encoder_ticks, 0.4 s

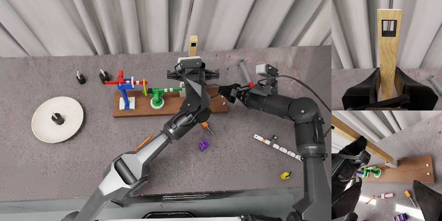R joints -8 78 -75 49 59 -17, 373 -206 229, 62 54 -57, 13 -79 -61, 90. L joints -51 136 -149 60 60 -61, 496 -91 231, 96 -4 -28, -3 -100 3, 22. Camera 2 9 852, 45 -1 -89, -3 -100 0
1962,2941,1192,2610,2719,1854,90,1464,3600,349,2725,2727,1352,22

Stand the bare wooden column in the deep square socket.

1962,2941,1192,2610,2718,1854,90,1461,3586,360,2764,2752,1345,0
